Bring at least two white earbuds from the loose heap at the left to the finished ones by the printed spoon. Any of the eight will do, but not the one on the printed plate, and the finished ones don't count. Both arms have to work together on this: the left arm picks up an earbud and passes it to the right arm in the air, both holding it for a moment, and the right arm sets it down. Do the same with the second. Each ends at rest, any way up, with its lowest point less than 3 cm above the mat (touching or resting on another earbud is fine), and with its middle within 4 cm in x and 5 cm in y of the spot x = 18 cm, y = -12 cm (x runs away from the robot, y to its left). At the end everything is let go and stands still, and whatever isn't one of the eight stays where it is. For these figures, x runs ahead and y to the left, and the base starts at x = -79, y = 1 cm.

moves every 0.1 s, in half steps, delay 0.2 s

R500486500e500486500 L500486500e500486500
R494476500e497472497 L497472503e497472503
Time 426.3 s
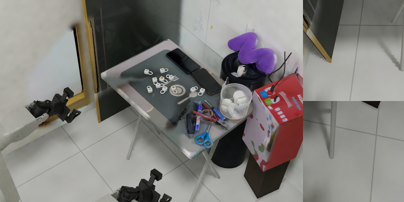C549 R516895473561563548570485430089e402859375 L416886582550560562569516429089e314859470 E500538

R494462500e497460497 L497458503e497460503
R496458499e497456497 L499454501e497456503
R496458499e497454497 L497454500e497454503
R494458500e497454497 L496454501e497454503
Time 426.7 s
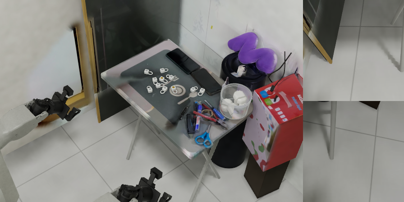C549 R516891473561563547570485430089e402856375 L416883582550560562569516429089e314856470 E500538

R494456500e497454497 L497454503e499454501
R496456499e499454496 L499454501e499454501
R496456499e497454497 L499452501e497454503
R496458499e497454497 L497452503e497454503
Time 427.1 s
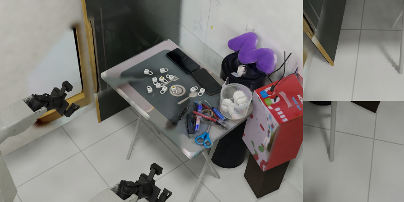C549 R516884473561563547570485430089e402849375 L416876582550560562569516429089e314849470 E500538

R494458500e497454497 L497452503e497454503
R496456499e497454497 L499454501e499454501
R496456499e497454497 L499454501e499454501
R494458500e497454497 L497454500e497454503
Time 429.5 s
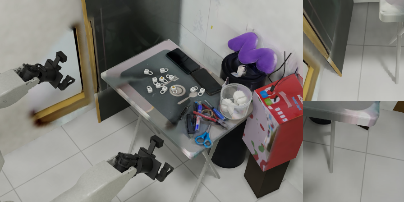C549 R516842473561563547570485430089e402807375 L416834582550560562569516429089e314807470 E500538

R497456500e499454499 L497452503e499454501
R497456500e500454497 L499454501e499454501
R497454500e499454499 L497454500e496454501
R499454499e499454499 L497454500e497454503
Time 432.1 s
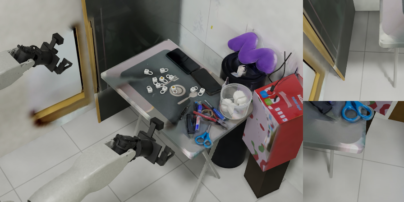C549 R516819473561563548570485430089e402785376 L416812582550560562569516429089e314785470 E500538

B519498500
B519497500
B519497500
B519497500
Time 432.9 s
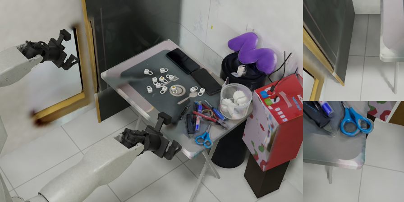C549 R523819479561563548570485430089e409785382 L423812588550560562569516429089e321785476 E500538

B519496500
B519496500
B519497500
B519497500
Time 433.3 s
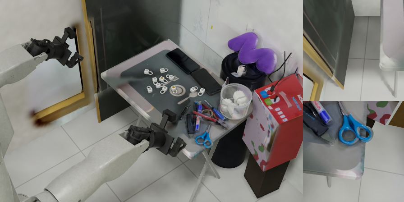C549 R527819483561563548570485430089e413785385 L427812591550560562569515429089e325785479 E500538

B520497500
B520496500
B520496500
B519496500
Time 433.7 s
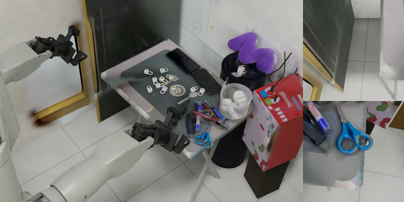C549 R531819486561563548570485430089e416785388 L431812594550560562569515429089e328785482 E500538

B519496500
B519497500
B519497500
B520497500
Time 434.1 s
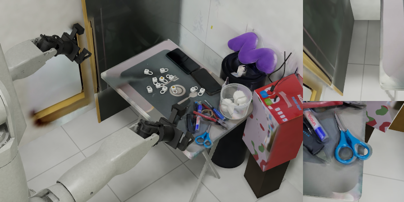C549 R535819489561563548570485430089e420785391 L435812597550560562569515429089e332785485 E500538

B520496500
B520496500
B520496500
B519496500
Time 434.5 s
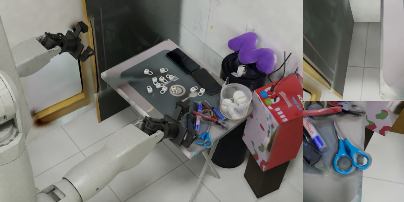C549 R539819492561563548570485430089e424785394 L439812600550560562569515429089e336785488 E500538

B519497500
B519497500
B519497500
B519497500
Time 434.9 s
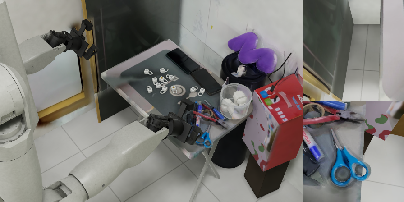C549 R543819495561563548570485430089e428785397 L443812603550560562569515429089e340785491 E500538

B519496500
B519496500
B520496500
B520496500
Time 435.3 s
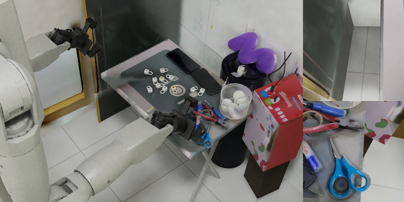C549 R546819498561563548570485430089e432785400 L446812606550560562569515429089e344785494 E500538

B520497500
B520497500
B519497500
B519496500
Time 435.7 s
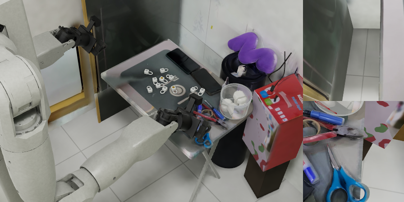C549 R550819501561563548570485430089e436785403 L450812610550560562569515429089e348785497 E500538

B519496500
B519496500
B520496500
B520497500
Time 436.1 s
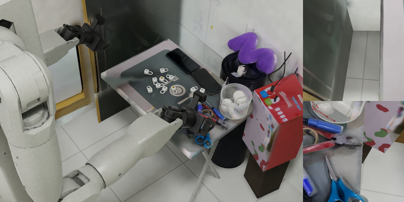C549 R554819504561563548570485430089e440785406 L454812613550560562569515429089e352785500 E500538

B520497500
B520497500
B519496500
B519496500
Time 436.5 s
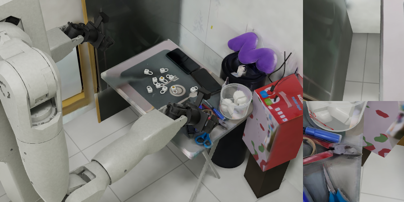C549 R558819507561563548570485430089e444785409 L458812616550560562569515429089e356785504 E500538

B519496500
B519497500
B519497500
B519497500
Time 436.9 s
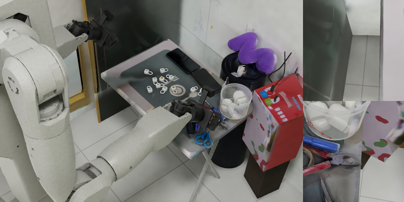C549 R562819510561563548570485430089e447785412 L462812619550560562569515429089e360785507 E500538

B519496500
B520496500
B520496500
B520496500
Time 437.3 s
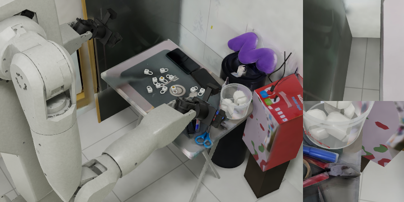C549 R566819513561563548570485430089e451785415 L466812622550560562569515429089e363785510 E500538

B520497500
B519497500
B519497500
B519496500
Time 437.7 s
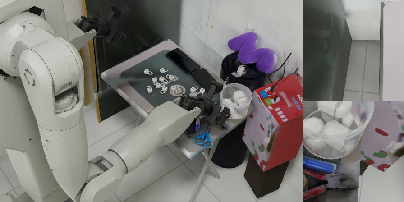C549 R570819516561563548570485430089e455785418 L470812625550560562569515429089e367785513 E500538

B519496500
B520496500
B520496500
B520497500
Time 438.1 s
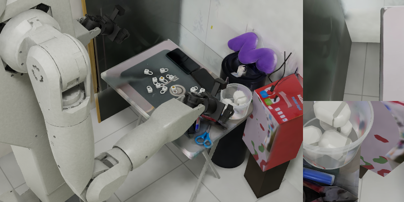C549 R574819519561563548570485430089e459785421 L474812628550560562569515429089e371785516 E500538

B519497500
B519497500
B519497500
B519496500
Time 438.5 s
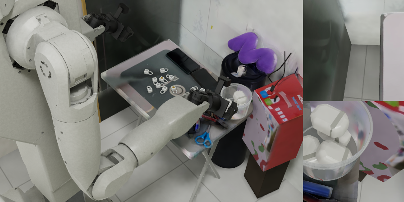C549 R578819522561563548570485430089e463785425 L478812631550560562569515429089e375785519 E500538

B520496500
B520496500
B520496500
B520497500
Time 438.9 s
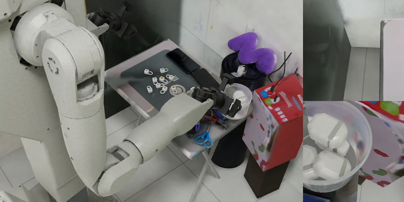C549 R581819525561563548570485430089e467785428 L481812634550560562569515429089e379785522 E500538

B519497500
B519497500
B519496500
B519496500
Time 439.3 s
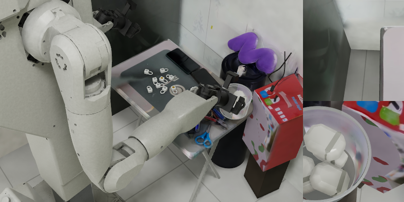C549 R585819529561563548570485430089e471785431 L485812637550560562569515429089e383785525 E500538

B519496500
B520496500
B520497500
B520497500
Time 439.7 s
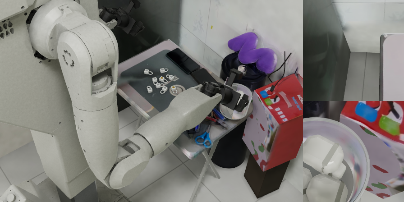C549 R589819532561563548570485430089e475785434 L489812640550560562569515429089e387785528 E500538

B519497500
B519497500
B519496500
B519496500
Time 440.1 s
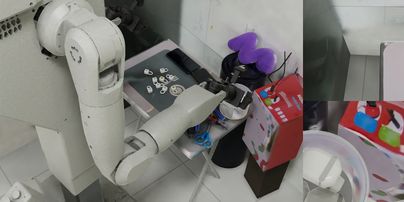C549 R593819535561563548570485430089e479785437 L493812643550560562569515429089e391785531 E500538

B515497500
B510497500
B505498500
hold
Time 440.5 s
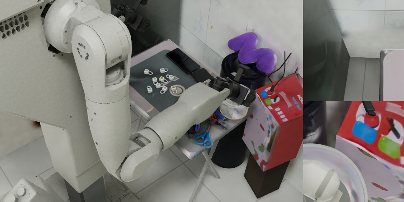C549 R597819538561563548570485430089e482785439 L497812646550560562569515429089e394785534 E500538

hold
hold
E499627
E499627
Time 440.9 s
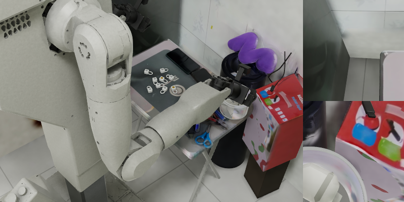C549 R597819538561563548570485430089e483785440 L497812647550560562569515429089e395785534 E500541

E500585
E500520
hold
hold
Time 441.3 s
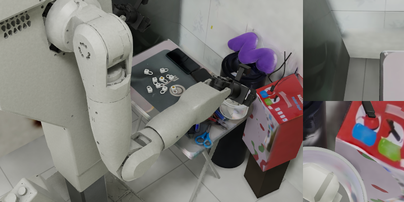C549 R597819538561563548570485430089e483785440 L497812647550560562569515429089e395785534 E500563

R489496500500494500460 L500500489499502501460
R477496500501488501460 L502504477497504500460
R458498498500476503465 L504510459493510502465
R443500495500468503485 L502520446490514502485
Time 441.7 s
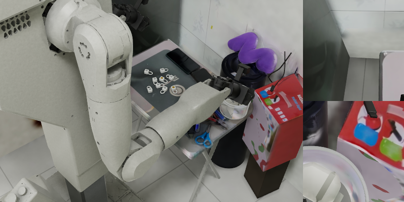C549 R596819538560563549571486431064e483785438 L498811646551560562569515429064e394785534 E500563

R435498493500464503500 L500524436490516504500
R433498491500466503500 L499526432490514504500
R450496494500474503500 L500520448493510502500
R452496495500476503500 L502520446493510502500
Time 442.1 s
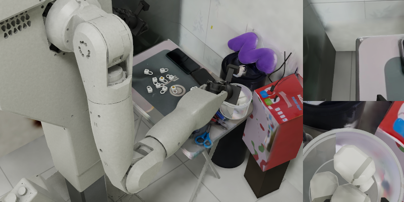C549 R584819539546564561585488449039e485783426 L499815635555564553561512422039e390785532 E500563

R449496498501474501500 L503522439493510502500
R442494500501472501500 L507522432493512502500
R442498497500474503500 L504530429492512503500
R439500497501472504500 L506530431492512503500
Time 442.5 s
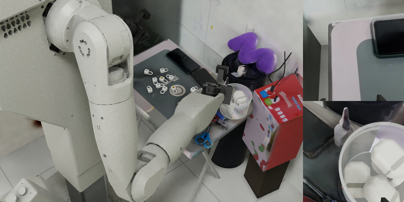C549 R573819540532564569593490465039e489780416 L500819624558567546555509417039e386784529 E500563

R442498500503472503500 L506526436493510502500
R441498498500470503500 L509528439493512502500
R431498500500468503500 L510532438492514503500
R446496501501474501500 L509526453494510503500
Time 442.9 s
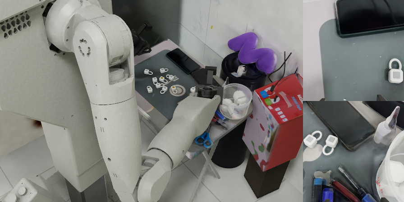C549 R561819540516564575599493484039e492777409 L502826610561570537549505413039e382784525 E500563

R448498500501474501500 L509528467496508501500
R436498503500470503500 L514534466496508501500
R446500501500474503500 L514530471496506501500
R451496505501474501500 L518526487
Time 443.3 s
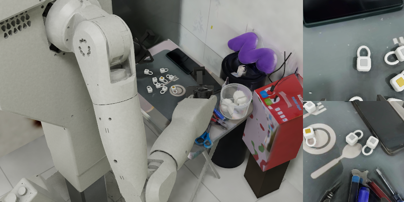C549 R548820541499564577600496504039e497774404 L505831601562572530542501409039e381784524 E500563

R442496508503470503500 L523528505
R453496508501474501500 L521520510
R455502509501474501500 L523514508
R452504512503472500500 L519516507
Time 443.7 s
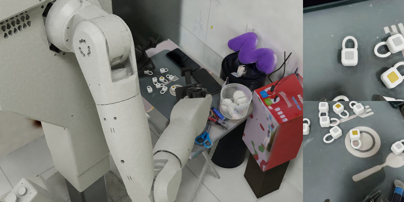C549 R535821542482563576597499524039e501772402 L507838598562574527540500408039e383784525 E500563

R465502511501480501500 L514512508
R478506512500488500500 L510508507
R479508516500490500500 L509504506
R479508519501492501500 L509504503
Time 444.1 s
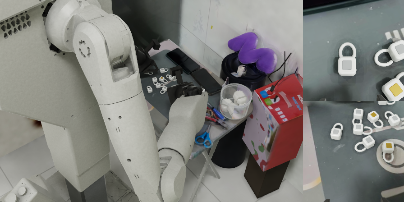C549 R526822544469562573592500539039e505771403 L510841599563573527540499408039e386785526 E500563

R488502513 L506500503
R492502514 L503498503
R492506514 L503496503
R492506517 L503496503
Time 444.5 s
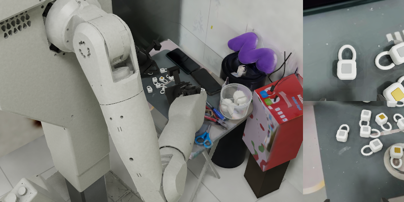C549 R523824546466562571590500543039e506772406 L511843599563573527540499408039e387785526 E500563

R493504516 L501496501
R496500513 L501496501
R497502511
R496504513
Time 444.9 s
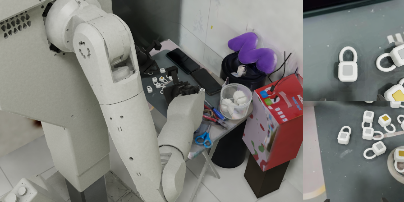C549 R522826548466562571590501543039e505773408 L511842600563573527540500408039e388785526 E500563

R496502513
R497498509
R500494506
R501496504
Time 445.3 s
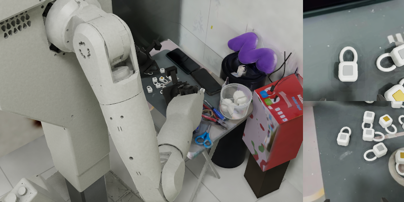C549 R521827549466562571590501543039e504774409 L511842600563573527540500408039e388785526 E500563

R500496503
R500496503
R500494503
R500496503
R499496501
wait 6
L506502503
L510506507
L516510510
L519512512
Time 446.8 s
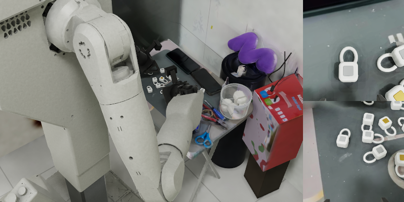C549 R521827550466561571590500543039e504774410 L512843600562573527540500408039e388785527 E500563

L514508508
L513506507
L511508505
L510508504
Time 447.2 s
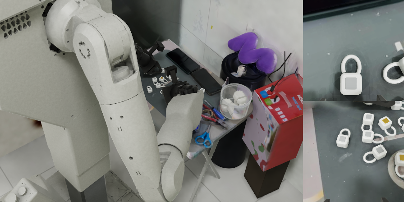C549 R521827550466561571590500543039e504774410 L514846602562573527540500408039e392785528 E500563

L507506504
L507506504
L507506504
L507504501
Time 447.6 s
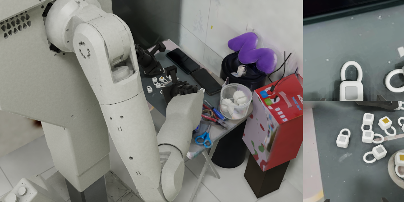C549 R521827550466561571590500543039e504774410 L516848603562573527540500408039e394785529 E500563

L507504501
L506502503
L503502503
hold
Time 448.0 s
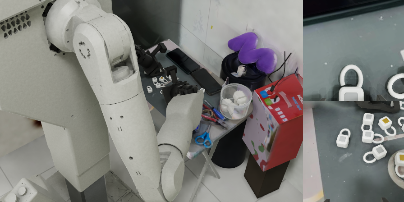C549 R521827550466561571590500543039e504774410 L517850603562573527540500408039e395785530 E500563

hold
hold
L501496499
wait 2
L500498500500500500495
L500496500500500500495
L500496500500500500493
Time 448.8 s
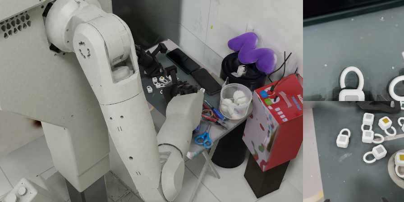C549 R521827550466561571590500543039e504774410 L518850604562573527540500408038e396785530 E500563

L500498500500500500493
L500498500499500501493
L500498500500500500493
L500496500500500500493
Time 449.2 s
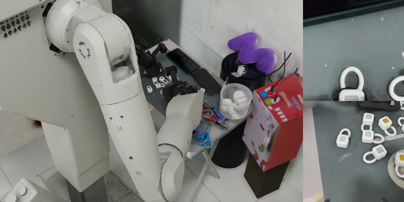C549 R521827550466561571590500543039e504774410 L518850604563573527540500408027e396785530 E500563

L499498499500500500493
L499498499500500500493
L500498500500500500493
L500496500500500500493
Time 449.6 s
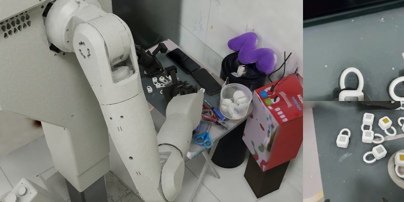C549 R521827550466561571590500543039e504774410 L518850604563573527540500408018e396785530 E500563

L500498500500500500495
L499498499500500500507
L500486500
L500474500
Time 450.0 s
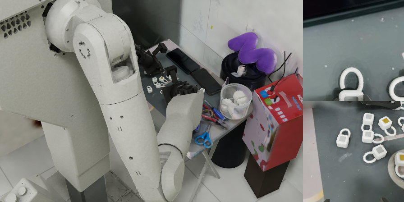C549 R521827550466561571590500543039e504774410 L518850604563573527540500408018e396785530 E500563

L501462499
L500454497
L496458490499512499500
L493462485499522496500
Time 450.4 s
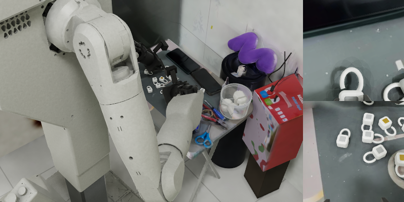C549 R521827550466561571590500543039e504774410 L519846604563573527540500408018e395785530 E500563

L490466485499532496500
L486468486500536494500
L488472480498538493500
L493470479498538493500
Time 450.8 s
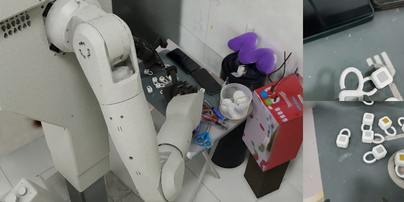C549 R521827550466561571590500543039e504774410 L518839598568572514523497403018e389784536 E500563

L494472477500538492500
L494474475500538492500
L492480473498536493500
L494482472498538493500
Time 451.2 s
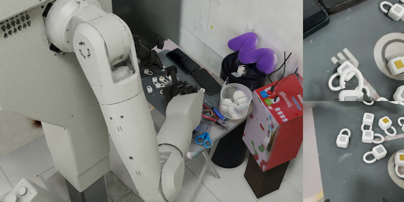C549 R521827550466561571590500543039e504774410 L517835591573568493495494400018e381781548 E500563

L497482472498538493500
L495484473498538493500
L495486473498538493500
L495488473498536493500
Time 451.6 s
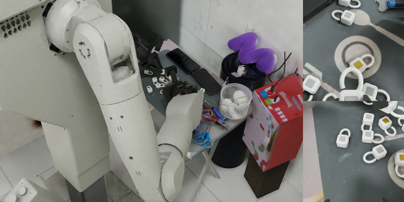C549 R521827550466561571590500543039e504774410 L517832582572563471468493406018e378778557 E500563

L498490473500536492500
L498490470500538492500
L498492470498538493500
L501492473498536493500
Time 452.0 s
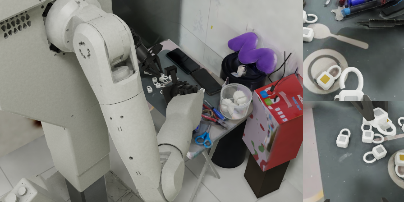C549 R521827550466561571590500543039e504774410 L516830574565558451443494418018e380776565 E500563

L504494476498534493500
L504496476498532493500
L504496484500524494500
L507496487501520496500
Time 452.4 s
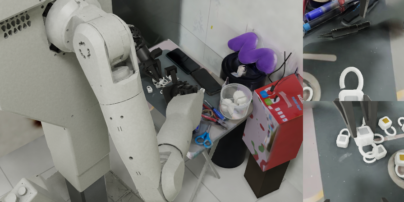C549 R521827550466561571590500543039e504774410 L515830567552555434423496436018e386775570 E500563

L505496486500518497500
L504498487499516496500
L505498489499516496500
L504498493499510499500
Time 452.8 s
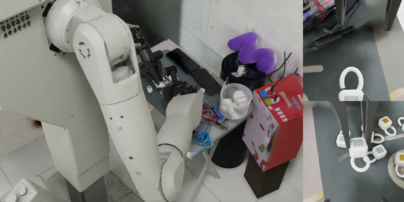C549 R521827550466561571590500543039e504774410 L515831563544553428415498447018e391774572 E500563

L507496493499508499500
L504498493500510497500
L503500494500508497500
L503496497
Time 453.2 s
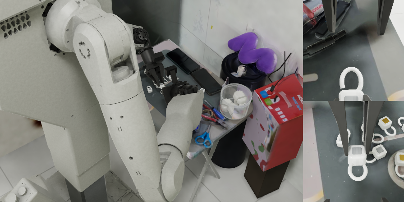C549 R521827550466561571590500543039e504774410 L516831561539552424411499454018e394775573 E500563

L500496500
hold
hold
L499496501
hold
hold
L500496503
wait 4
